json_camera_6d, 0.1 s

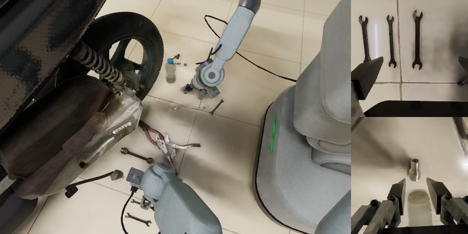R 58 -151 1093, -31 5 95, -78 56 -28, 32. L -103 289 823, -20 39 90, 31 -85 43, 101. Camera 956, 0 -46 -89
{"right": {"position": [0.058, -0.151, 1.093], "rotation": [0.544, 0.829, 0.131, -0.781, 0.558, -0.280], "gripper": 0.032}, "left": {"position": [-0.103, 0.289, 0.823], "rotation": [-0.930, -0.363, -0.047, 0.308, -0.846, 0.434], "gripper": 0.101}}

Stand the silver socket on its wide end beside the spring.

{"right": {"position": [0.052, -0.149, 1.114], "rotation": [0.525, 0.842, 0.125, -0.798, 0.538, -0.271], "gripper": 0.032}, "left": {"position": [-0.103, 0.289, 0.823], "rotation": [-0.931, -0.362, -0.048, 0.307, -0.847, 0.434], "gripper": 0.101}}
